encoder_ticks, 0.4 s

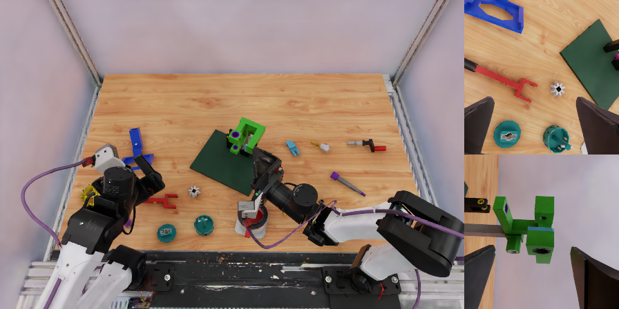R joints 54 82 19 63 6 -92, 268 -19 194, 66 75 -1, -2 2 100, 83. L joints -18 31 39 -45 -20 -41, 205 274 189, 82 8 -57, 34 -86 37, 88. Camera -172 22 954, 52 2 -86, 1 -100 -2
2668,2987,2264,2769,2111,1000,83,1839,2397,2488,1536,1821,1585,88

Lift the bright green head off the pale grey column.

2660,2982,2266,2772,2115,998,84,1839,2397,2488,1536,1821,1585,88
